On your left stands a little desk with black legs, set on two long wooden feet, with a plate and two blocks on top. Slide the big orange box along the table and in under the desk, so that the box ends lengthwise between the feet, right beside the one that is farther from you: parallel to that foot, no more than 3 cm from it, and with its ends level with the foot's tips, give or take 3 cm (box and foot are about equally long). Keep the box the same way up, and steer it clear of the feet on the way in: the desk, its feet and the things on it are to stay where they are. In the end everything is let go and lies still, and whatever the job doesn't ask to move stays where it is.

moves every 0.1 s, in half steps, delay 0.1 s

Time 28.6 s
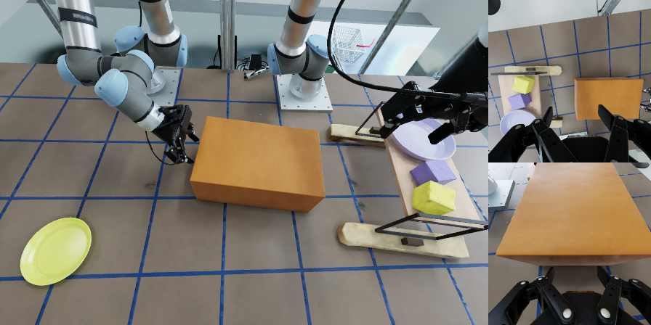C559 R469651343550587495489500401087 L578573303500600501401500511087

R531500496
R539500494
R559500493
R579500492499502498500
R606502490
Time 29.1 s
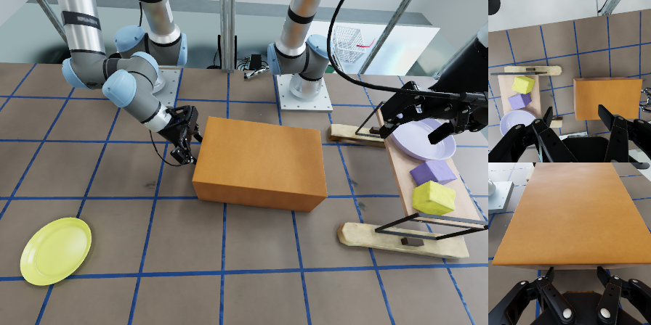C559 R475651342550587495489500401087 L578573303500600501401500511087

R628502488
R644502484499504498500
R655502484501504497500
R659500484
R664500484500502496500
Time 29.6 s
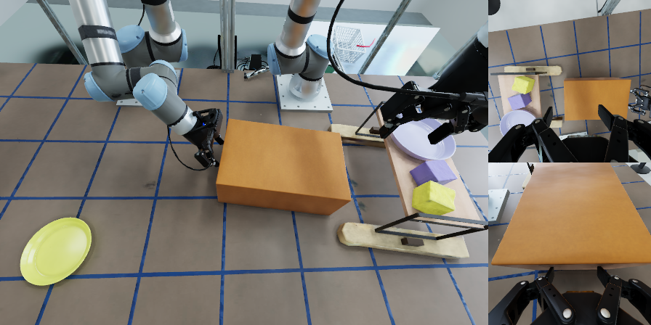C559 R495651340551586494488500401087 L578573303500600501401500511087

R664500484
R666502483
R665502481498502496500
R665502481
R664502479500502496500
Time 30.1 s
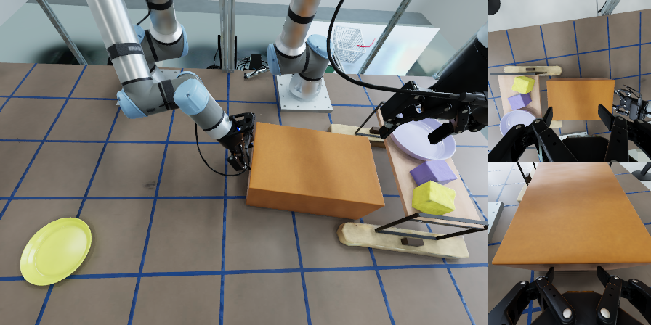C559 R520651337552585493487500401087 L578573303500600501401500511087

R664502479
R664502479
R664502479500500496500
R664502479
R664502479
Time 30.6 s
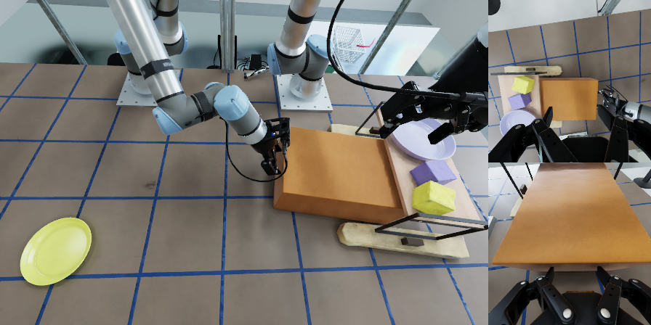C559 R545651333554584493487500401087 L578573303500600501401500511087

R664502479
R664502479501498497500
R664504479
R664504479500498496500
R653504480
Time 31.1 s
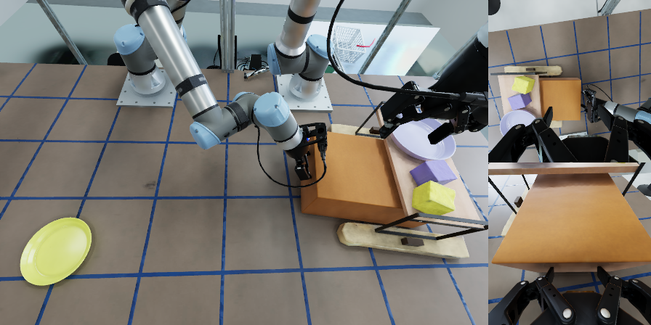C559 R570651330555583493488500401087 L578573303500600501401500511087

R642504481
R623504483
R607504487
R586504489
R567504491
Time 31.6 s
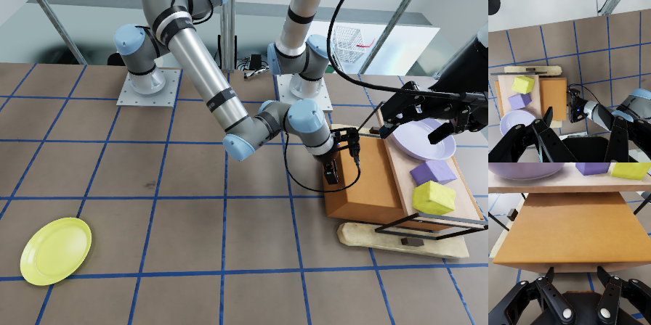C559 R589651327557582493488500401087 L578573303500600501401500511087

R547502495
R528502497
R515502499
R506504499
R502504499
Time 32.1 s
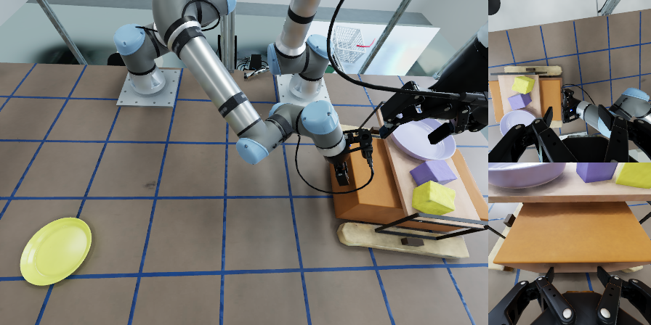C559 R595651326557582493488500401087 L578573303500600501401500511087

R500504500
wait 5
R485498501
R469494504
R441478507
R420458506
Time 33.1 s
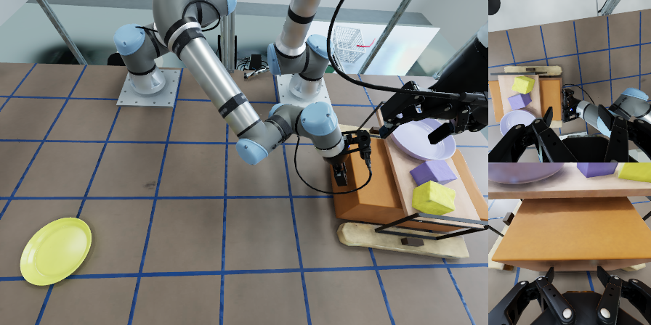C559 R593652327556583494488501401087 L578573303500600501401500511087

R411436509
R408420508
R419412507
R432412507
R453432505
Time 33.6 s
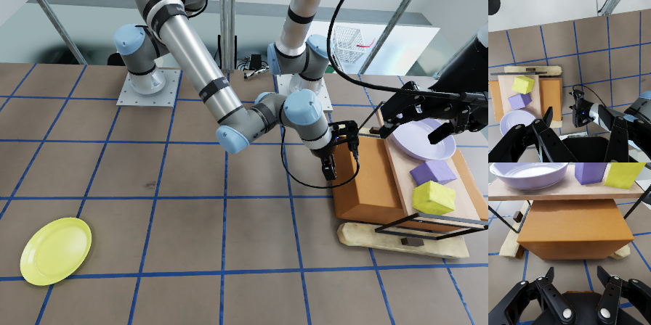C559 R580643328556583494488501401087 L578573303500600501401500511087

R470452503
R483470502
R491482500
R495488498
R497492499
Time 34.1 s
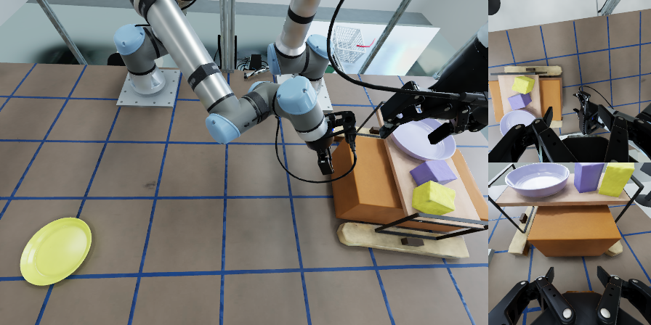C559 R576637329556582494488501401087 L578573303500600501401500511087

R499496498
hold
hold
hold
hold
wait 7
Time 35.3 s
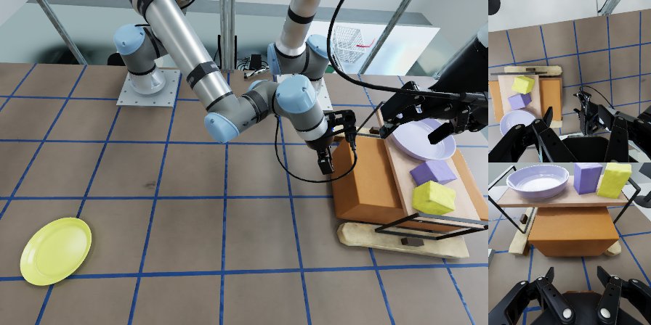C559 R576637328556582493488500401087 L578573303500600501401500511087

hold
hold
hold
hold
hold
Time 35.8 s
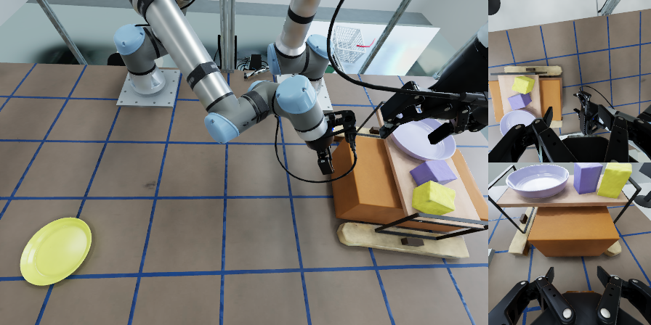C559 R576637328556582493488500401087 L578573303500600501401500511087

done
